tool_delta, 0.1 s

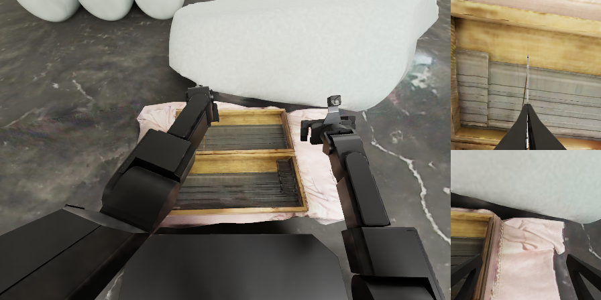R 305 502 399, 10 52 85, 98 -17 -1, 99. L -72 576 435, -2 99 16, 99 0 15, 0. Base. Camera 639, 1 86 51, 100 -1 0

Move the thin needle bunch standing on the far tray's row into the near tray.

R500500500 L490502496498501516499 B500500500
